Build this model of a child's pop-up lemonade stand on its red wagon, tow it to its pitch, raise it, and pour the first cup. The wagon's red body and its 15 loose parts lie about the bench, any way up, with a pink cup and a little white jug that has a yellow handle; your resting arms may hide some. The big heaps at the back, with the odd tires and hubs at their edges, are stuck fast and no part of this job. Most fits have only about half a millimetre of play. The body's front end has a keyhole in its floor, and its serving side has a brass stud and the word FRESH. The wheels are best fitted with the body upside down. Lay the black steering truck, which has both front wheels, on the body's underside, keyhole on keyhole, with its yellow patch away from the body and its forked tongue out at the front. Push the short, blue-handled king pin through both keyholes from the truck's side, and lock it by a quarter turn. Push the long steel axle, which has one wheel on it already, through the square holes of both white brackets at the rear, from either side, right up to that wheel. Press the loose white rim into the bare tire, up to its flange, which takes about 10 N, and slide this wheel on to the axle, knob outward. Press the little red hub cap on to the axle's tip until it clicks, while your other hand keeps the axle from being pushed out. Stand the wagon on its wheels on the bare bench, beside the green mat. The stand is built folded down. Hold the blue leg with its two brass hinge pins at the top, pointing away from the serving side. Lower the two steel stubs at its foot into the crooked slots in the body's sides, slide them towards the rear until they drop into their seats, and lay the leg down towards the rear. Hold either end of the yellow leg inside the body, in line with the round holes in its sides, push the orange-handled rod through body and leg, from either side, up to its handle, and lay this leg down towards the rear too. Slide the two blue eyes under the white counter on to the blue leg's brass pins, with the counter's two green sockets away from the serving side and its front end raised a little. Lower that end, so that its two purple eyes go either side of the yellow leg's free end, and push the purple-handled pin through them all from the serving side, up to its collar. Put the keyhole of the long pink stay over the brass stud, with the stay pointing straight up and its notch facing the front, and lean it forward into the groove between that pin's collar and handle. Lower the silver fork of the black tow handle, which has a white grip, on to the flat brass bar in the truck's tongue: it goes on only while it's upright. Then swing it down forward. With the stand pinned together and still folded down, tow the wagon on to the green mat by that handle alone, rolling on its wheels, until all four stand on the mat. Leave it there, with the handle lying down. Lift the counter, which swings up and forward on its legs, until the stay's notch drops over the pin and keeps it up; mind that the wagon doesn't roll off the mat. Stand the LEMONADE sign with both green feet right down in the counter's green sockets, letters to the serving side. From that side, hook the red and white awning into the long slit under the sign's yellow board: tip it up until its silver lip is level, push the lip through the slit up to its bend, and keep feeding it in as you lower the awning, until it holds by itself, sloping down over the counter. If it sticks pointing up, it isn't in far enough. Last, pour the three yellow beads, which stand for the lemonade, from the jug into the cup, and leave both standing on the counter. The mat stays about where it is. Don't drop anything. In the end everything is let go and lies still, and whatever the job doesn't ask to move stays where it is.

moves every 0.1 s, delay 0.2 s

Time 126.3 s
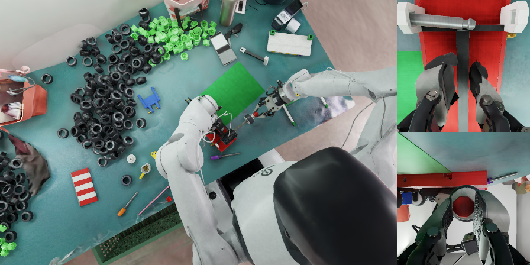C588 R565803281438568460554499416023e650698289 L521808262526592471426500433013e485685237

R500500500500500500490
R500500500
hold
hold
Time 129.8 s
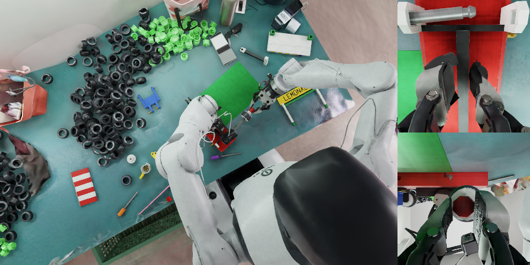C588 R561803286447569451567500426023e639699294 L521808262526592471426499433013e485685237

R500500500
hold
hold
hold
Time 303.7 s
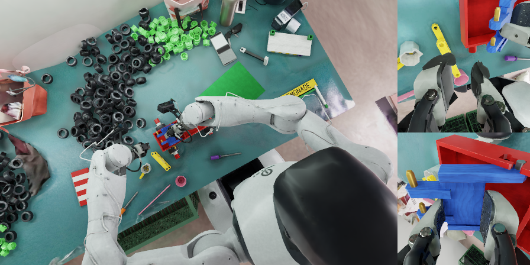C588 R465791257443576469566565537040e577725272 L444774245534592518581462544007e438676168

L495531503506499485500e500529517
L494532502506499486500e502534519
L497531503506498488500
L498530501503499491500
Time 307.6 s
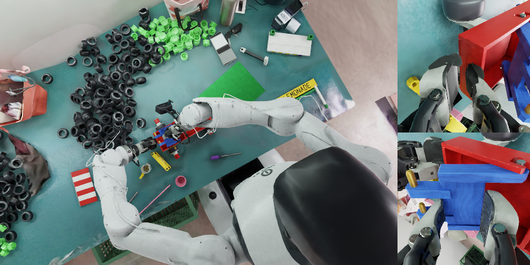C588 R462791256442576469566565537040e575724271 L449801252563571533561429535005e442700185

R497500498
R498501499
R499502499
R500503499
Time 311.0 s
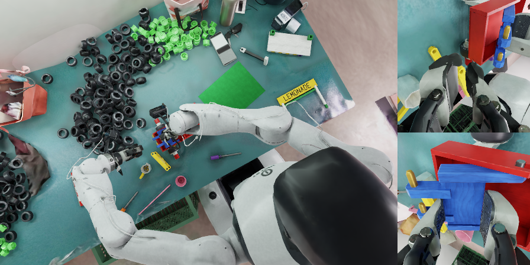C588 R460795255459589478577546544040e562717262 L435790244563571533561429535005e440696180

hold
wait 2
R500499500500500500514
R500500500500500500509
R500500500500500500507
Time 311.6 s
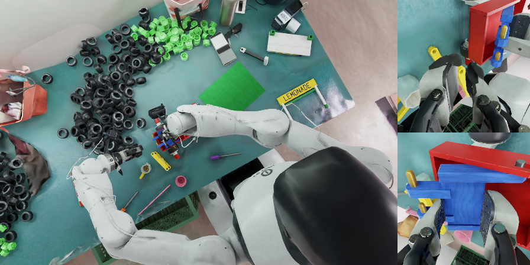C588 R460795255460589479578545544041e560716260 L435790244563571533561429535005e440696180

hold
hold
hold
hold
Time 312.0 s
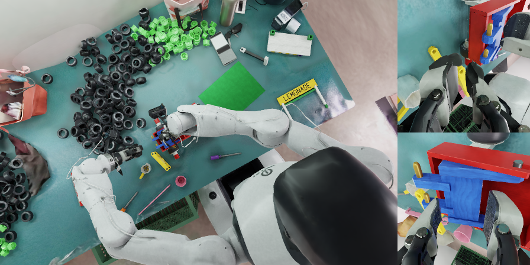C588 R460795255460589479578545544048e561716261 L435790244563571533561429535005e439694179

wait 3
R506487504 L506497496496499505533
R513474507501499500500 L512495491492497510533
R511474510 L514491492494498507522
R516480511502498500500 L513492495495499506506
R525485514503496499500 L510495494493498508500
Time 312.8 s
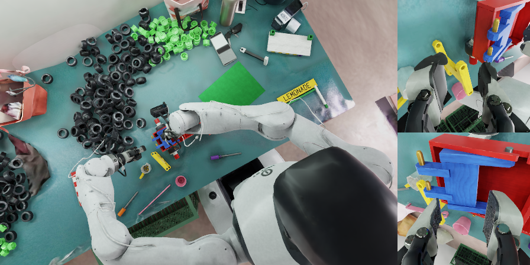C588 R464788257461589479578545545048e567715269 L438789241554579529567439542036e438688173

R529486517503495500500 L511494494493498508500
R531490518503495500500 L511494495494498509500
R532492518504495499500 L510495495494497509500
R532493518505495498500 L511495495493497508500
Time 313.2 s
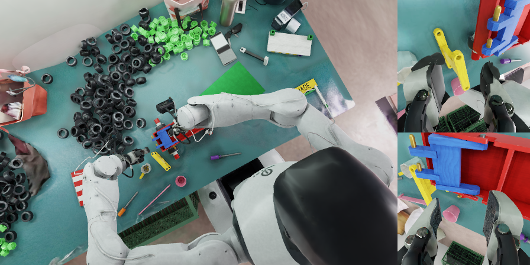C588 R475782262462590479575543551048e576714279 L440787239541588522572453551037e437683167

R519496511503497499500 L507497497496499504500
R520496512503496499500 L507496497497499505500
R528494514504494499500 L506497493494497509500
R532493520505494499500 L511495494493497509500
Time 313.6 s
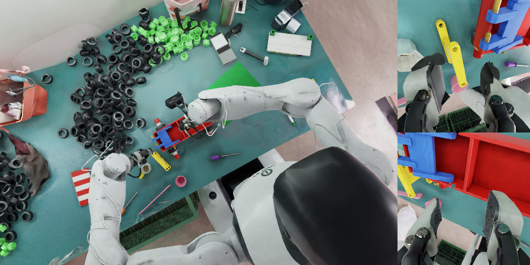C588 R484780266465592481573539556048e584711285 L443786237533593517574463556037e437680164

R519496512503496499500 L508497498496499505500
R519496511503496499500 L507498497497499505500e500502497
R527494513504493498500 L506498494495497508500e500502497
R533493519505493498500e524480514 L512496494494497508500
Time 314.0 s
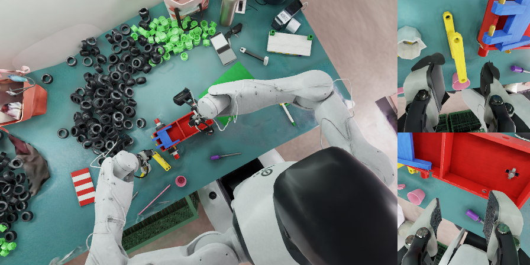C588 R495778271468593482568536564048e593707291 L444784235520598510575478563037e438679163

R519495513503496499500 L508497496496499505500
R520496512503496499500 L509496496497499505500
R527494513504494498500 L510495492495497509500
R533493519505494498500 L515494491494497510500
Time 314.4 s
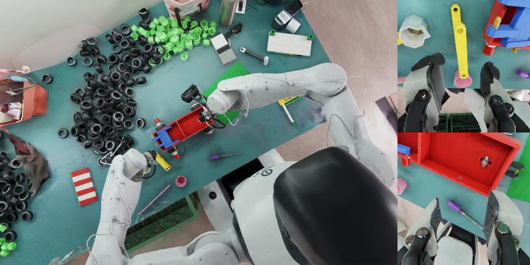C588 R505776276471594484562531572048e600701295 L447783233509599504574490567037e438679163

R519495512503496499500 L511497496497499505500
R520496512502496499500 L506499499
R527494514503494498500
R533493520504494498500
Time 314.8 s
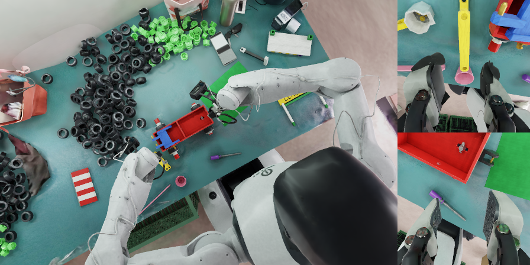C588 R515774281474596486557527578048e608696297 L451781231501600500572500569037e438678164

R519495511503496499500
R520496511503496498500
R527494514503493498500
R532493520504494498500
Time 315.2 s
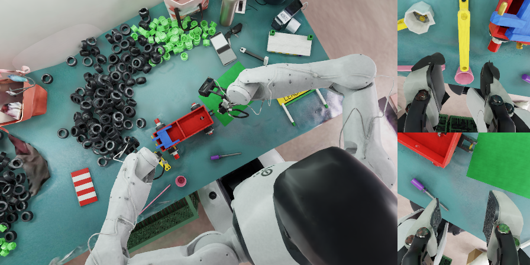C588 R526772286478597488551522583048e616692298 L451781231501600500572500569037e438678163

R519495512503497499500e517498499
R520495510502496499500e517499499
R527494512502494498500 Le500495504
R532493518504494497500 Le500494505
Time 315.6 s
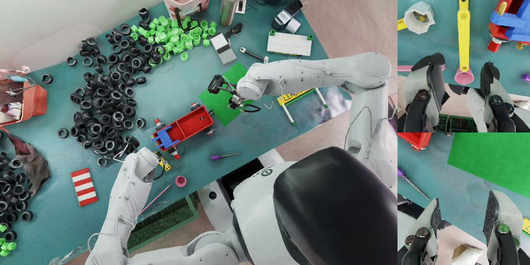C588 R535769291480598490545518587048e623689298 L451781230501600500572500569037e438678163

R519496512503496499500
R519496511502496499500
R527494514502494498500
R533492518503494497500
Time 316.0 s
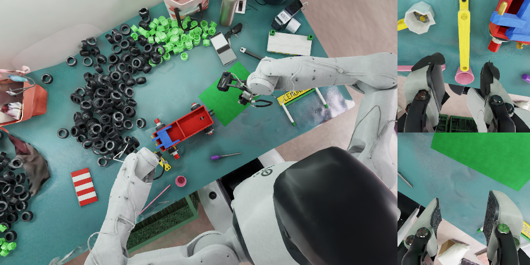C588 R546767296484598491537514592048e632687297 L451781230501600500572500569037e438677164

R520495511502496499500
R519496511502496499500
R527494514503494498500
R532493518503494497500
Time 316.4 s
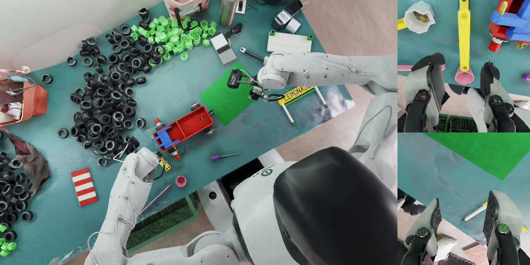C588 R556765301487599493529511595048e639684295 L451781230501600499572500569037e438677164

R519495511502496498500
R519495511502497499500e512490494 Le500495505
R527494514502494498500e517489492 Le500494505
R533492518503494497500
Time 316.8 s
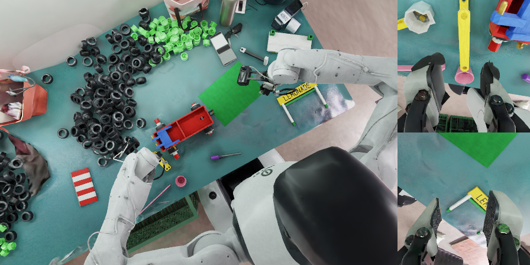C588 R566763306491599495521507597048e646683292 L451781230501600500572499569037e438676164

R520495511502497498500
R519495510502497499500
R527494514502494498500
R530494516502495498500
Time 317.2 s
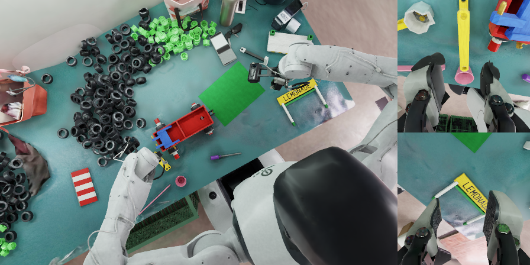C588 R576760311494600497514504599048e652680289 L451781230501600499572500569037e438675165

R519496511e510492493
R516496509501499499500e507491494
R517495510501497498500
R516496510 Le500494505
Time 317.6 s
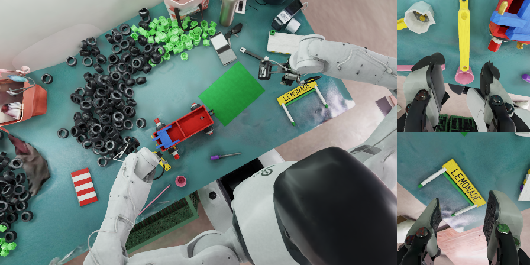C588 R585759315496600498508502600048e657679286 L451781230501600499572500569037e438675165

R513497508501499499500 Le500494506
R510498506 L498500500
R508498505501499500500
R508498505e502491497
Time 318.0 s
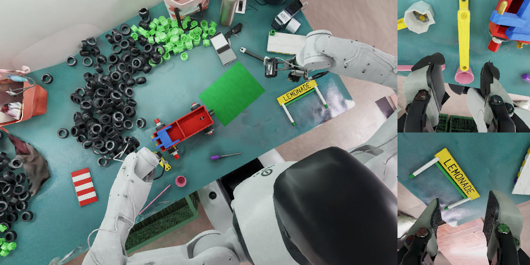C588 R590757318498600499505501600048e659678284 L451781231501600500572500569037e438674166

R507499504501499499500e501489498
R507497505
R506498505
R505499504
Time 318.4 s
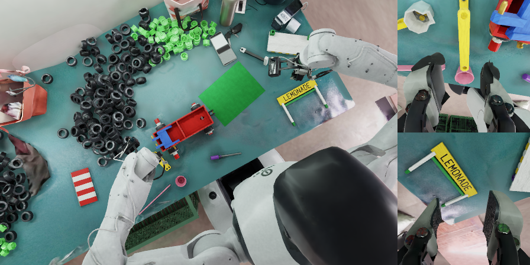C588 R593757319498600499503501600048e660676283 L451781230501600499572500569037e438673166

R503500502 Le500495504
Re499494500 Le500495504
Re499494500
hold
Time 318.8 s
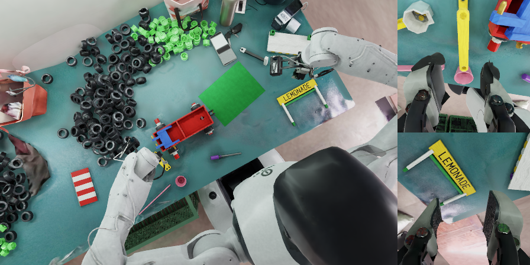C588 R594757320498600499504501600048e661676283 L451781230501600499572500569037e438673167

hold
hold
hold
hold
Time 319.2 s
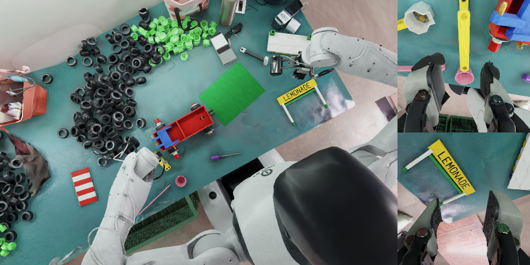C588 R594756320498600500503500600048e661675282 L451782230501600499572500569037e438672167

hold
hold
hold
L500513501
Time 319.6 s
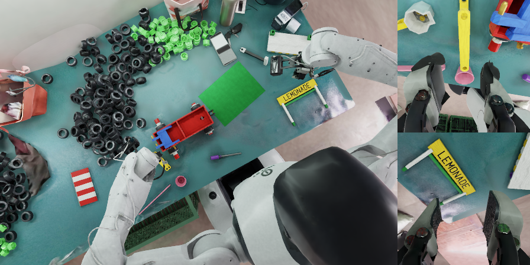C588 R594757320499600500503500600048e661675282 L451781230501600499572500569037e438673168

L500524501
L501526498
L501518498499500500500
L501515499
L501514500
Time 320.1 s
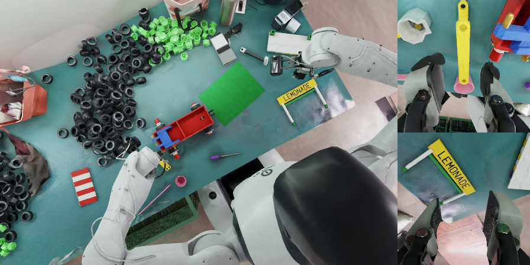C588 R594757320498600500503500600048e661675282 L451790231501600499572500569037e438675172

L501512499
L500510499
L500508499
L501506499
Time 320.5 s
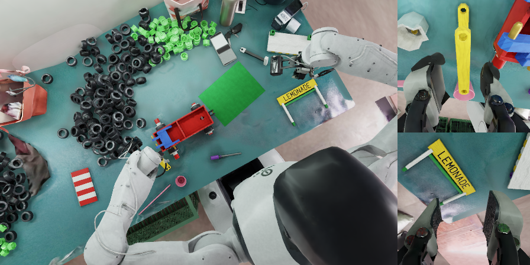C588 R594757320498600500503500600048e661675282 L451795231501600499572500569037e437677174

L501506500
L501507500
L500507499
L500504499499500500463
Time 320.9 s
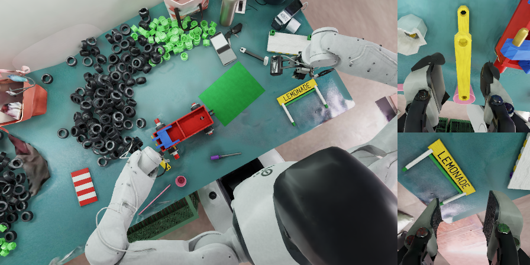C588 R594757320498600500503500600048e661675282 L451797231500600499572500569037e438678176

L500502500499500500463e501498505
L501500500500500500476
L500500500500501500486
L501500499500501500486
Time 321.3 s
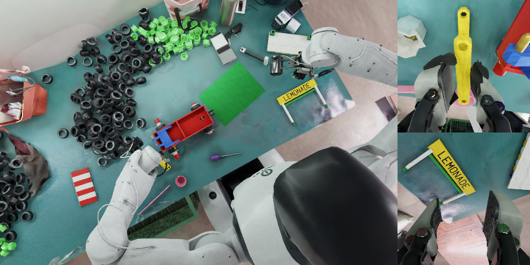C588 R594757320498600500503500600048e661675282 L451798231500600499572500569015e438679177

L500500499500500500486
hold
hold
hold
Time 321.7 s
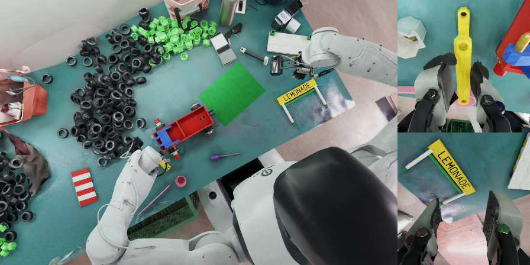C588 R594757320498600500503500600048e660675283 L451798231500600499573500569015e438678177

hold
R486502496500505503510 L500485501500500502490
R472505492499511506510 L499470501500501503490
R475505491499509505506 L499471504
R476505492498510505500 L494472506502502508490
R472506491498513507500 L490468508502503514490
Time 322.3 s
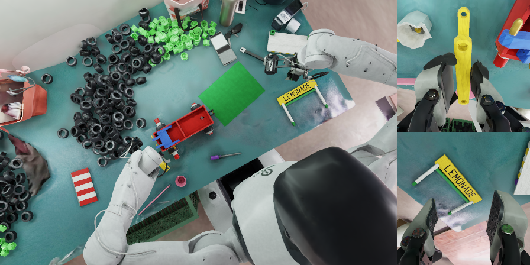C588 R586758318492600500515501599058e658674284 L450790231498600499573502568015e438674174

R480505493499509505500 L495475508502503510490
R486504493498508504500 L496474508502502509490
R484503494497511506500 L494469506502501512490
R485504494497510506500 L495468509503502511490
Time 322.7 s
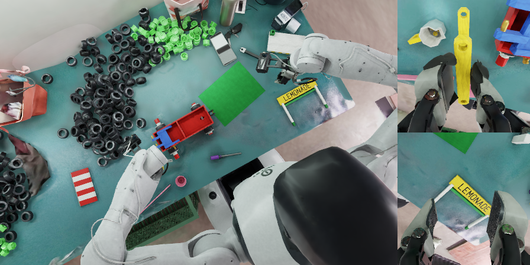C588 R577759316484599500531505595058e656675286 L447779233481598500573514566015e439668173

R487504495498510505500 L498467505503501507490
R487504495497510505500 L499463502503498504490
R486503494496510506500 L501461502504497503490
R492502496498506503500 L499476503503499502490
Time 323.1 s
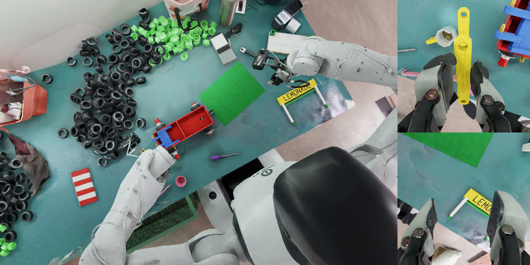C588 R571760314475597499544512589058e656676286 L446766234471596504571519568015e441658173

R489503496497509504500 L506478499502499494490
R482504494495514507500 L514473494502496486490e511478472
R488504494497508505500 L507478499503497491490e512479483
R488504494496508505500 L507497506504498492490
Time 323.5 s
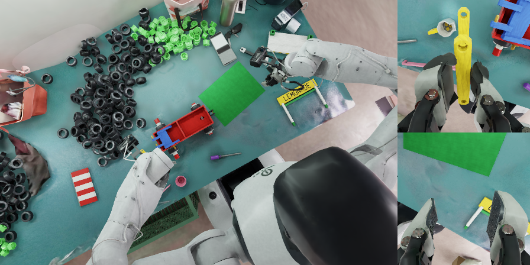C588 R565761313467594499557520580058e655677287 L450756233481598506570509571015e444650169

R482504494494514507500 L517512509505498486490
R480505493493516508500 L520518516508499484490
R479505491492515508500 L520518522510501485490e493514503
R488504494495508504500 L511511513506501492490e497505505
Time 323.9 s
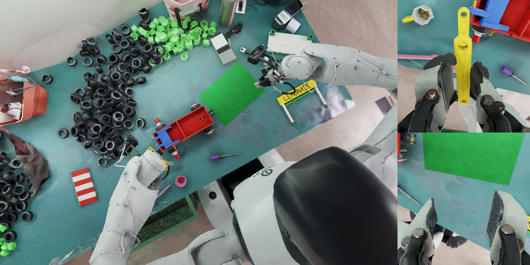C588 R558762311458591500567532567058e655680287 L456758237498599514569491572015e445649165

R488504495495507504500 L508507516507503496490
R482504494493512507500 L514507527513506494490
R489504495495508505500e501512500 L509505518508504496490
R488504494494508505500e500513500 L507502518508505498490
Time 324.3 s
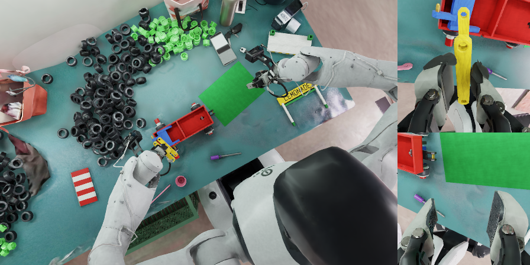C588 R551763309449586499573544552058e654683288 L463761247510595528571473565015e443653166

R482504494491513507500 L511499530514508499490
R489505494494508504500 L508500519509505499490
R489505494494507504500 L508499518508506500490
R482503494491512507500 L510495529512509502490
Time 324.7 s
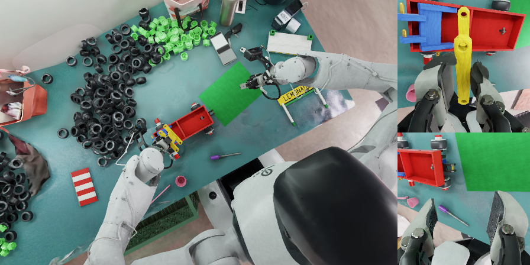C588 R546764307443582499576553538058e653687288 L466762255515591540574463556015e442656169

R488504495493507504500 L507496520508506502490
R488505494493507504500 L508495519508507502490e498507506
R482504494490511507500 L511492529512510503490e498508510
R489504494493507505500 L508494521508506502490
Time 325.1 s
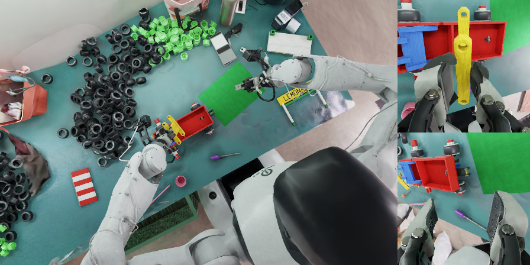C588 R539765306436577499575563522058e652690289 L470760264518585550581459541015e441657172

R489504495493506504500 L508495519507506503490
R483503494490510507500 L511492528511508504490
R487504495493507505500 L509494522508506503490
R488505494492506504500 L509506520507506504490
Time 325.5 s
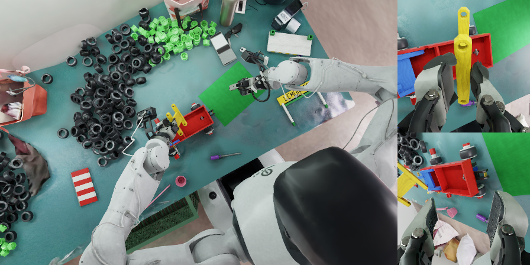C588 R533765304429570498570571503058e651694290 L474756275520577561587457525015e441659177

R483503495490509506500 L512513526511509506490
R488505495492506504500e497515499 L511512519508507504490e500513520
R490505494493505504500e497515498 L508519515504504502490e500517519
R487503495491507505500 L508524520505504502490
